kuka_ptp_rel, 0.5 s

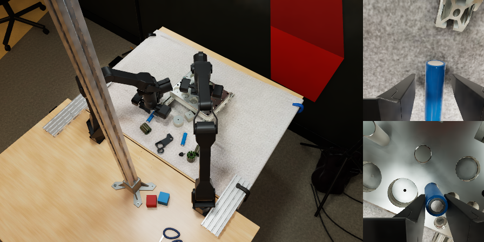R joints 35 126 119 -71 4 15, 393 -20 113, 22 6 -97, 34 -94 2, 15. L joints -31 94 54 -49 0 -36, 232 149 17, 3 0 -100, 10 -100 1, 34. Camera -339 -418 1217, 44 30 -85, 57 -82 0

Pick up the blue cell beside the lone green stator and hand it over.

R: PTP_REL {A1 -0.01, A2 -0.18, A3 -1.02, A4 0.86, A5 0.00, A6 -0.01}
R: GRIP(0.0)
L: PTP_REL {A1 0.13, A2 -1.15, A3 1.46, A4 -2.45, A5 -0.03, A6 0.22}
L: GRIP(0.0)
